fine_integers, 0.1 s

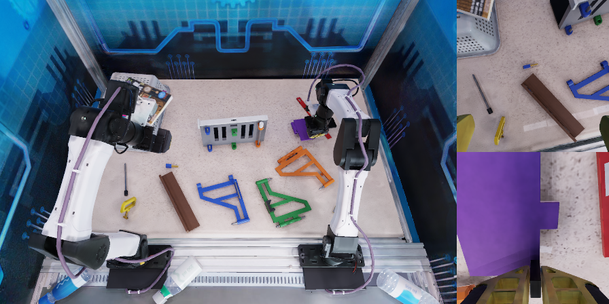R 445 -318 41, -2 1 -100, 17 -98 -1, 7. L 263 240 316, 42 -11 -90, -24 -97 1, 93. Camera -151 12 970, 49 1 -87, 0 -100 -1
44535,-31755,4054,-31171,-2721,314,660,26258,24050,31557,29855,-3558,6765,9300

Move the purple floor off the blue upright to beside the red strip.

44793,-31198,4278,-30648,-3009,-7,0,26259,24060,31557,29859,-3551,6770,9300
